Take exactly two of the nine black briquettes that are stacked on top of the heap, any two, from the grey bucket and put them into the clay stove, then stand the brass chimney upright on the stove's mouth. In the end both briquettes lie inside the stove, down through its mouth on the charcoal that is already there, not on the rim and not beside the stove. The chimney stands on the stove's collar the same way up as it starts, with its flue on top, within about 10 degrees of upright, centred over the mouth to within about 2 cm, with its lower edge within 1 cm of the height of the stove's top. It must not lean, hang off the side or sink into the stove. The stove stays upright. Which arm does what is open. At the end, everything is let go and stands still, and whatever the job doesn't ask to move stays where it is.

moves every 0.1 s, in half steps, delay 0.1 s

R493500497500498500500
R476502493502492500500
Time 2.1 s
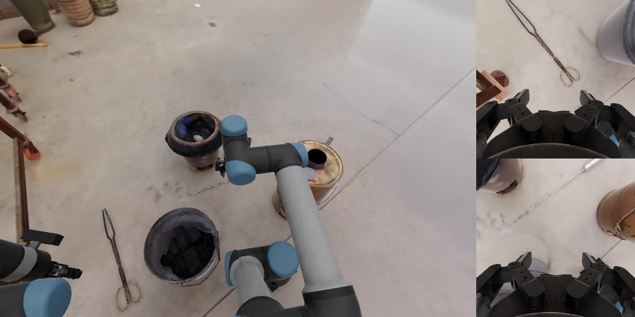C555 R498682357500600500598500481085 L371681273501600500599499485085

R447504484504482499500
R415508469506472499500
R382512452508460498500
R354516430508450498500
R334518406510444500500
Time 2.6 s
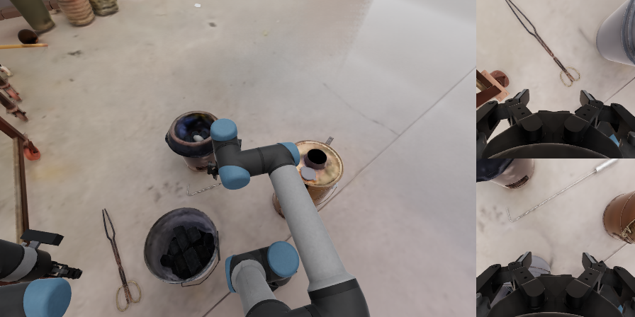C555 R487683353500600503600500494085 L371681273501600500599499485085

R322522380510438500500
R318522356511434502500
R324524338511434502500
R337526325511436504500
R357524322509440504500
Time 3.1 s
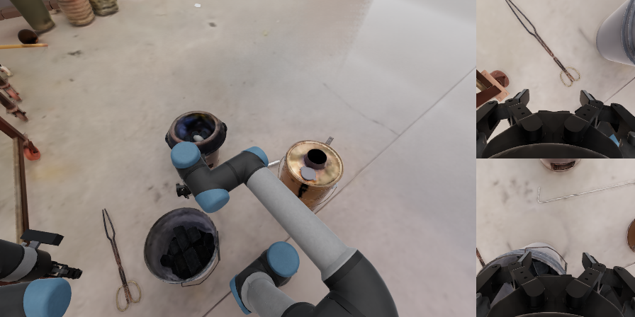C555 R462685337498600508597500524085 L371681273501600500599499485085

R382524329509446504500
R409520351507456503500
R438518383504466501500
R463514422502478501500
R481512453502488500500
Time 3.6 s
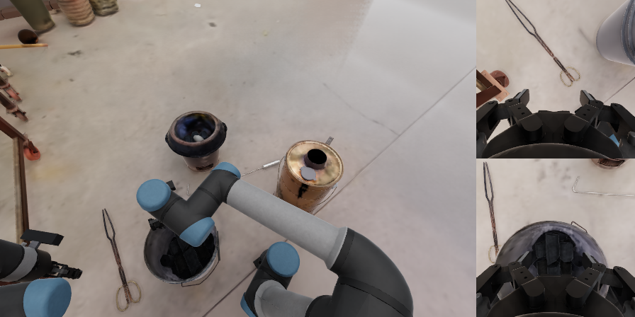C555 R444687312493599512587500549085 L371681273501600500599499485085

R492510475500494500500
R497508488
R501508494
R503508495
R503506495
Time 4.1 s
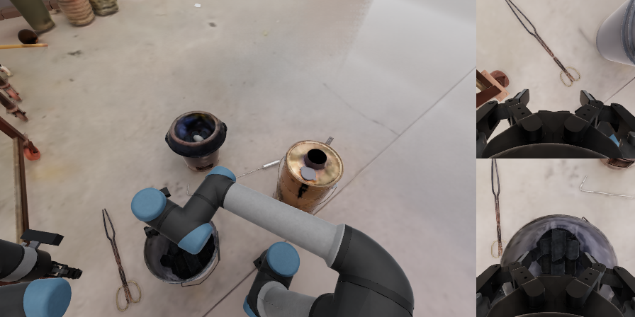C555 R443688310492599512586500551085 L371681273501600500599499485085

R501506498
hold
hold
hold
hold
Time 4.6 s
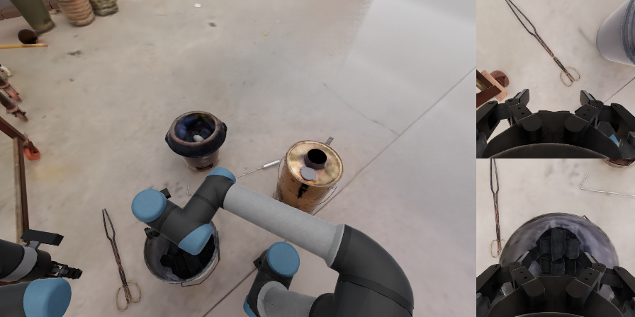C555 R443689309493599512586500552085 L371681273501600500599499485085

hold
R496514507
R488552519
R481604533500498500500
R481646543500496500500
R486664544
R492646537
R498604525
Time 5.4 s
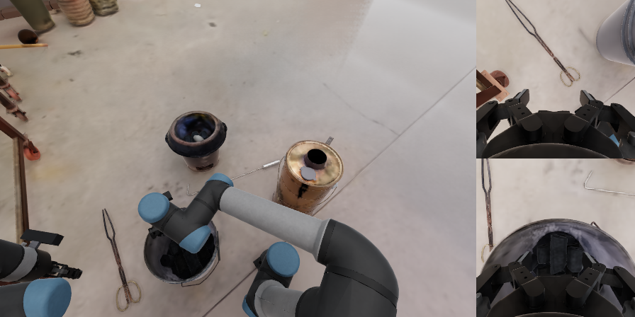C555 R440707314492599512585500553085 L371681273501600500599499485085

R502564516
R502534510
R501516506
R501508504
R501504504
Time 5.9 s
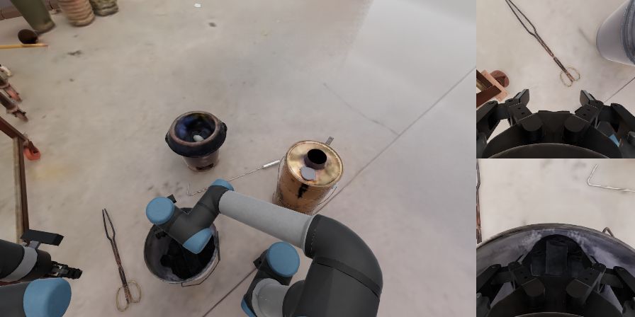C555 R440714316492599512585500553085 L371681273501600500599499485085

hold
hold
hold
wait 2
R500510500500500500471
R499522502500500500471
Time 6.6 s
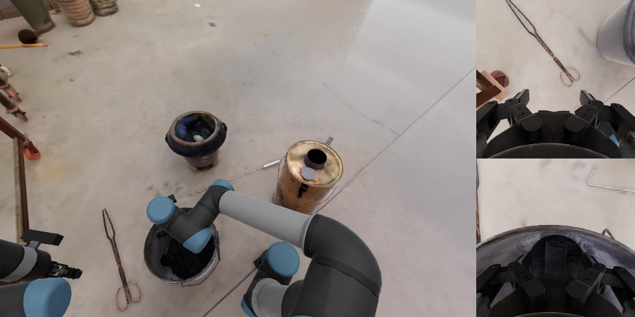C555 R440715316492599512585500553085 L371681273501600500599499485085

R497534503500502500471
R497542505
R497546505500504500486
R497546505
R497538505500504500460
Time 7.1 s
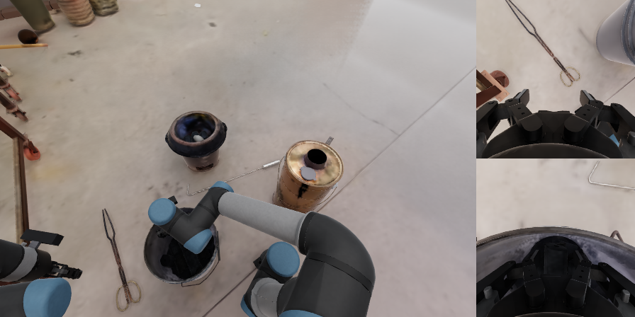C555 R440720317493599512585500552056 L371681273501600500599499485085

R499530504500502500460
R499520502500502500460
R500512502
R500486500500502500460
R502464500500500498460
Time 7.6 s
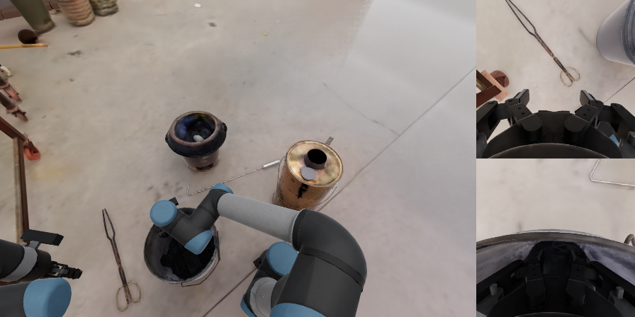C555 R440723318492599512586501551040 L371681273501600500599499485085

R503420497500500498460
R501380498500500500460
R503344495
R504322493
R503354493
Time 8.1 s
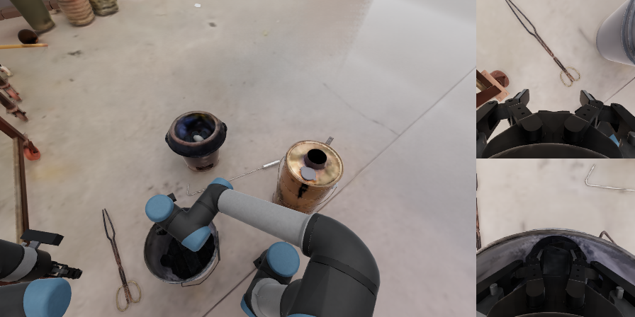C555 R440709317493599511586500551040 L371681273501600500599499485085

R503350505501500504490
R502346518497500507490
R497350550495498512490
R496354579490496517490
R494378588490496519490
